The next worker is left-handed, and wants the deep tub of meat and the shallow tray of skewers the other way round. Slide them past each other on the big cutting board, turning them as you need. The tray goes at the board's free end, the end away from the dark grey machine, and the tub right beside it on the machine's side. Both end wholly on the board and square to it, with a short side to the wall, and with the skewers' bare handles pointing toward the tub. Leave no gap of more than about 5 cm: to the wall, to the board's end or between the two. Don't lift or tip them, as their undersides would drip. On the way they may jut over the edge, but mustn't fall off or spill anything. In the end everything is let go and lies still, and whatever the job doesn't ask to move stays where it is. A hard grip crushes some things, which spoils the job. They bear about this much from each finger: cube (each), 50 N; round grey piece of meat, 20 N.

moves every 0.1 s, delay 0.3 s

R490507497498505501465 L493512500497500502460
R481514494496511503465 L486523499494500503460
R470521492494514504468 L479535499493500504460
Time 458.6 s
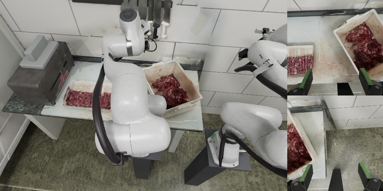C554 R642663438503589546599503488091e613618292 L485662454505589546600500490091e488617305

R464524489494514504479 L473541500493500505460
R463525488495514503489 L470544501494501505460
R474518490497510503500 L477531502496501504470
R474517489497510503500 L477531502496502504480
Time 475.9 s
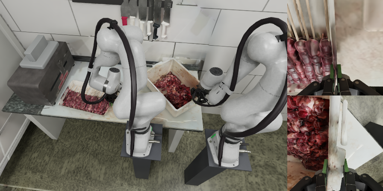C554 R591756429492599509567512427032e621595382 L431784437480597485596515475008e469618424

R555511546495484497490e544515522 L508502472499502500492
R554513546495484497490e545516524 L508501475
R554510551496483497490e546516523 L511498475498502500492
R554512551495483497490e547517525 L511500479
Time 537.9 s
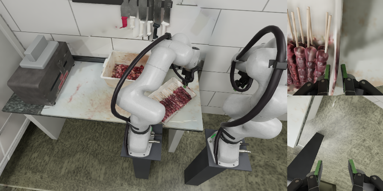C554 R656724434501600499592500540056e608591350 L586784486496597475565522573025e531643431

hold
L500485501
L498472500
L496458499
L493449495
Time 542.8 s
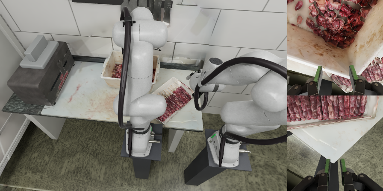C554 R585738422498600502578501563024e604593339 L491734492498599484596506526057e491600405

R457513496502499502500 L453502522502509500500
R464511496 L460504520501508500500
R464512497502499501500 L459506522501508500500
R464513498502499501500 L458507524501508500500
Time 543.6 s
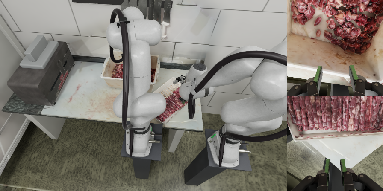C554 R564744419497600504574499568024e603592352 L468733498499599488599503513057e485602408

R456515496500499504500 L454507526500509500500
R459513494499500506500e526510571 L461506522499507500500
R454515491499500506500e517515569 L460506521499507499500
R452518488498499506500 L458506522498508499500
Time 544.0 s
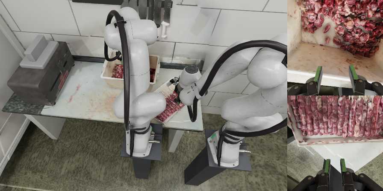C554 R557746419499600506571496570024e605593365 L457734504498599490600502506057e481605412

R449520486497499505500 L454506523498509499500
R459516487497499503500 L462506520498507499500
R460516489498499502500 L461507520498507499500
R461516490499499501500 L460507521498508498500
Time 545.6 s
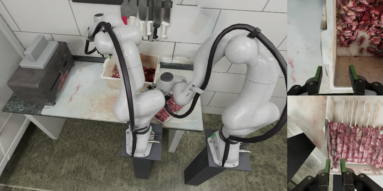C554 R520757415492600505566501575024e598607397 L419735520498600492599501489057e466621425

R490508493 L489506507
R492507493 L490506506
R494507494 L493506505
R497506495 L495505504
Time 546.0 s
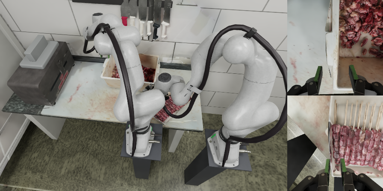C554 R517759415492600505566501575024e596608398 L416735521498600492599501489057e464623426

R498505495 L497505503
R499505495 L498504503
R499505495 L497504503
R499504495 L498503503
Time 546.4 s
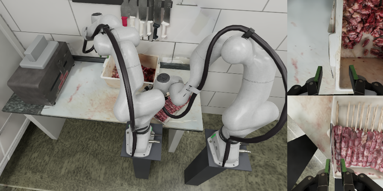C554 R516759415492600505566502575024e595609399 L415736522498600492599501489057e463625427

R498502496 L499502502
R499501498
hold
L501498499
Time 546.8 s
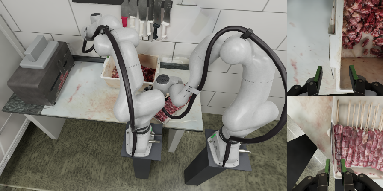C554 R516760413493600506566500575024e594609399 L414737522500600491599499489057e463626428

L501498499
L501499498
L501499498
L501499498
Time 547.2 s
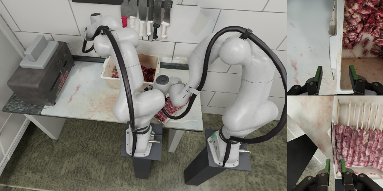C554 R516760413493600506567500575024e593609398 L414737523500600491599499488057e463627428

L501499498
L501499498
L501499498
L501499498
L501499498
L501499498
L501499498
L501499498
L501499498
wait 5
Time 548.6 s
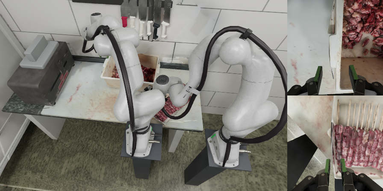C554 R516760413493600506567500575024e593609398 L415737522500600490599499488057e463626428

hold
R499514498502499500500 L500513501
R498528496503498499500 L501525502501501501500
R498540496503498498500 L500535502
R495544496502499498500 L499539505
R492541498 L498538506
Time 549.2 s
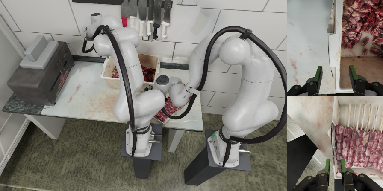C554 R517762413492599508565499576024e592611399 L415738521500599490599499488057e463627428

R492535500502500499500 L497532507
R492529502 L496526508502502501500
R493523503 L496521508
R494519503 L496517508
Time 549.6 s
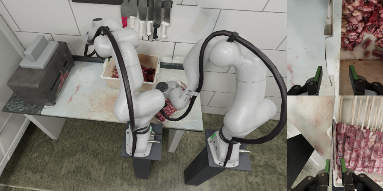C554 R517773411494599509564497577024e586617402 L416747520500599490599499488057e463629430

R495516504 L496516508
R495514504 L496515508
R496513503 L496515508
R496513503 L496515508
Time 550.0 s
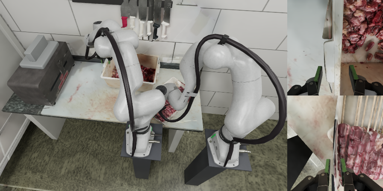C554 R516778411495599510564496577024e582621404 L416752521500600490599499488057e462631431

R496512502 L496514508
R496509503 L496512508
R496507503 L496509508
R496504503 L496508508
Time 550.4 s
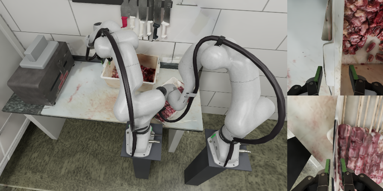C554 R516781411494599510564496577024e580623405 L416754520500600490599499488057e462632431

R496503503 L496507508
R497503502 L497506507
R497503502 L497505506
R497503501 L497503505
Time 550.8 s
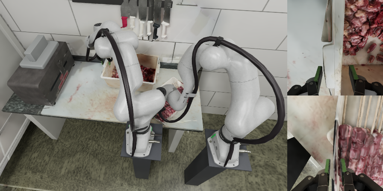C554 R516782411494599509564496577024e579624405 L416755521499600491599499487057e462633432

R498502501 L498501504
R499501501 L499499502
hold
hold
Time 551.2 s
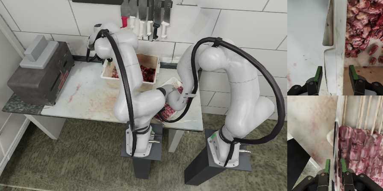C554 R515783412495599510564495577024e578624405 L415757522499600492599500486057e461634432

hold
L500500498
L500500498
L501499498
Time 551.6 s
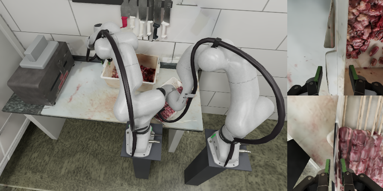C554 R515783412495599511564495577024e578625404 L415756523499600492599500486057e461635433

L501499498
L501499498
L501499498
L501499498
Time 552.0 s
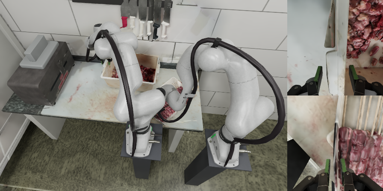C554 R515783412495599511564495577024e578625404 L415756523499600492599500486057e461635433

L501499498
L501499498
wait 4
R500501500
R500502500
R500502500501500500475 L500499500500499500460
R500502500500500500475 L500499500500499500460
R500502500500500500478 L500499500500499500460
R500502500500500500488 L500499500500499500460
R500502500500500500492 L501499500500499500464
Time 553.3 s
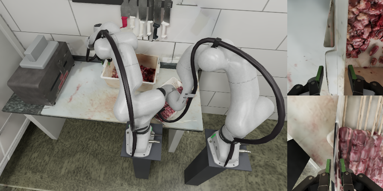C554 R515783412494599511564495577011e578625404 L415756522499600492599500486042e461635433

R500502500500500500492 L501499500500499500464
R500502500500500500492 L500499500500499500464
R500502500
R500502500
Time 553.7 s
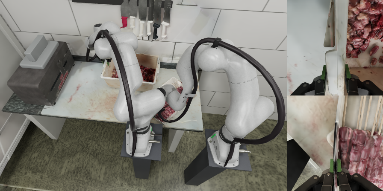C554 R515783412494599511564495577008e578625404 L415756522499600492599500486036e461635433

R500502500
R500502500
R500502500
R500502500
R500502500
R500502500
R500502500
R500502500
R500502500
R500502500
R507502500500497500492 L495500497500498500490
R514501500500494500492 L490502493500497500490
R519501500500492500492 L487504491500496500490
R524500500500492498492 L483506489500495500490
R529500499500492497491 L480509484500494500490
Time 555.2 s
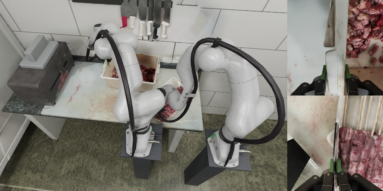C554 R515783412493599511562496578008e578625404 L415756522499600491599500486036e461635433

R534500497501492497491 L477509481500494500490
R537501496501491496491 L474509477500493501490
R541498494501492496491 L471508473500493501490
R542500494501492495490 L470508471500493502490
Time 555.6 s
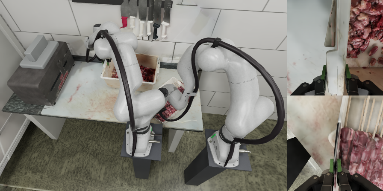C554 R516783412489599510558498581009e578625405 L414756521500600491599499490036e460635432

R542497494501493495490 L469511470500494502490
R542495494501493496490 L468511470501495502490
R541495494501494496490 L467513469501495503490
R540492494500494496490e513484494 L467513469501495503490
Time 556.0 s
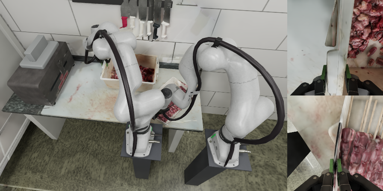C554 R521783409488599509552499586010e579624405 L412756517502600490600497498036e459633430

R544494493500492496490 L466513468501495504490
R542496494501493496490 L465515467501495504490
R538497495501493497490 L465514466500496504490
R535499496501494498490 L464514464500495504490e493496493
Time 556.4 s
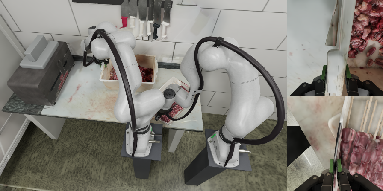C554 R526783408488599507548499588009e580623404 L410756513504600491600496502036e458631429

R535496496501494498490 L461517460500494504490
R538495495501493498490e516489501 L461516458500494504490
R541494494501492498490 L462516459500495504490
R539496495500493497490 L460517456500495505490e493495492
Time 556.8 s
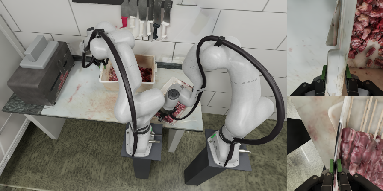C554 R529783406488599507544499590009e582622405 L408756510505600492600496507036e457630428

R535493496501493497490 L458517451500493505490
R538495496501492497490e520489503 L458517451499494505490e493494491
R541496495501491497490e522490505 L457517448500493505490
R539498497501492497490 L457516448499494505490e494493490
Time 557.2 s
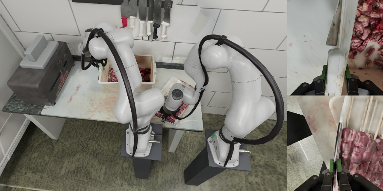C554 R534783405487599505540500592009e584621406 L407756507505600492599495511036e457628426

R534499498502493498490 L456515444499493505490e494490489
R527499499502495498490 L455517445500494506490e494492489
R520501501503497498490 L456518447500494506490
R520498501503497498490 L459518450499496505490
